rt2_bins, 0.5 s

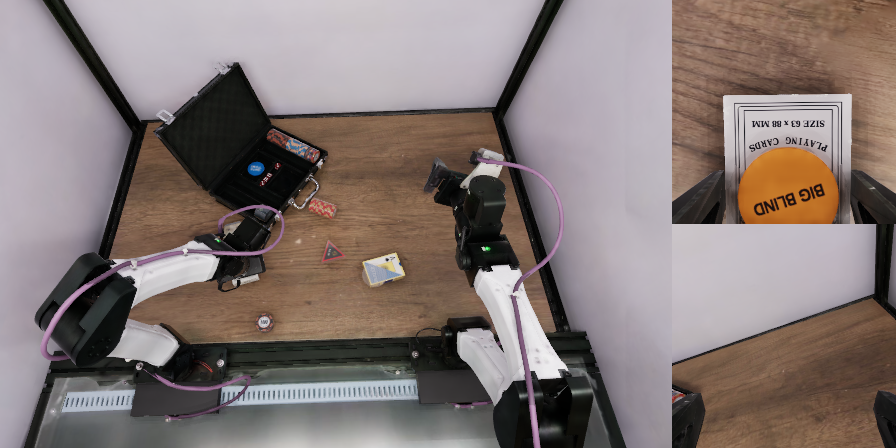R 331 -310 261, 97 -7 -25, -14 -95 -29, 89. L 234 187 28, 38 10 -92, 24 -97 -1, 63. Camera -162 -44 923, 49 -1 -87, -4 -100 -1

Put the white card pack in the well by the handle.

0 128 128 128 128 128 128 0 155 120 175 125 135 101 109
